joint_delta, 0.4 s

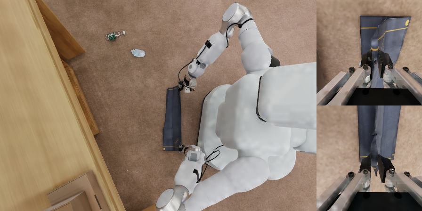R joints -29 25 -58 103 -9 -20 -20, 271 -223 82, 23 26 -94, 94 18 28, 12. L joints -18 -48 127 -119 116 -23 36, 194 185 104, 22 -17 -96, 96 20 18, 12. Camera 363 163 1441, 3 -17 -98, -98 -19 0

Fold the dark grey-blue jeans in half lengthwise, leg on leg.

R485509493485496503518488 L507481493548489523418488
